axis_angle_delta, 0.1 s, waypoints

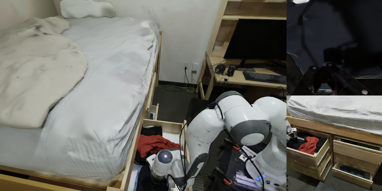R 490 338 -541, 11 5 -99, -36 93 0, 70. Camera 340 667 484, 43 -62 -65, -82 -57 0

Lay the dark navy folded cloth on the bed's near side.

position: 0.1 0.1 -0.1; rotation: 0.54 0.27 -0.79 0.3; gripper: 7.0
